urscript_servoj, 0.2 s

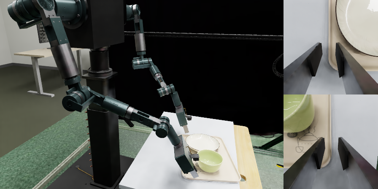R joints -74 92 78 -54 6 39 -8, 626 -187 48, 48 15 -86, 29 -96 0, 24. L joints -99 -96 144 -63 17 67 -77, 520 176 50, 33 11 -94, 29 -96 -1, 24. Torso joints 168. Base. Camera 692 -972 690, -35 87 -34, 93 38 0
servoj([-1.2957, 1.5971, 1.3561, -0.9343, 0.1123, 0.6825, -0.1366]) # right
rq_move(178) # right
servoj([-1.7306, -1.6729, 2.5164, -1.0947, 0.2901, 1.1752, -1.3426]) # left
rq_move(179) # left
set_torso([0.168])
set_base([0.000, 0.000, 0.0000])

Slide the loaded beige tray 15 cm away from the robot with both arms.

servoj([-1.3709, 1.5587, 1.3421, -1.1729, 0.1133, 0.8425, -0.1080]) # right
rq_move(181) # right
servoj([-1.6925, -1.6199, 2.5254, -1.2959, 0.2785, 1.3097, -1.3084]) # left
rq_move(178) # left
